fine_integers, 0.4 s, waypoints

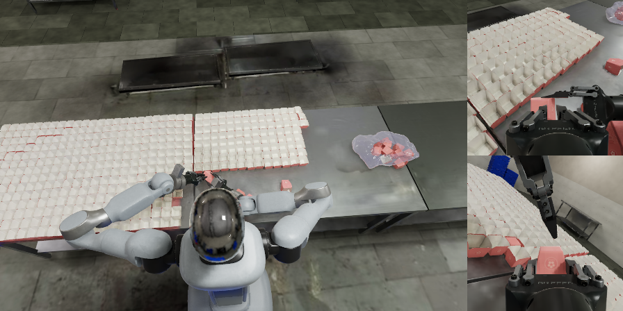R 464 69 147, 74 62 -25, 65 -59 48, 47. L 445 85 201, 44 -59 -68, -72 -68 12, 17. Camera -186 -28 1428, 52 -4 -85, -7 -100 0
46373,6927,14749,-19665,-13624,-18548,4651,44487,8516,20067,23668,-9546,9530,1653

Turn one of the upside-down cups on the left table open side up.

46361,6811,14675,-14784,-24492,-21042,4376,44481,8589,20030,23694,-9546,9512,1551
